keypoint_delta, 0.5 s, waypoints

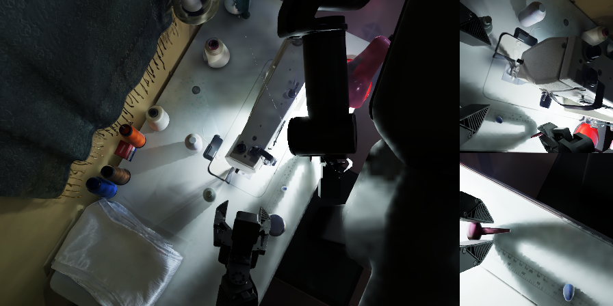R 230 971 192, 1 99 14, -100 1 0, 23. L 33 844 22, 10 76 64, 98 2 -18, 76. Camera 1000, 0 98 18, 100 0 0

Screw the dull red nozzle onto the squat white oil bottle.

R455393487502494419549499428 L357527612529488481547500509
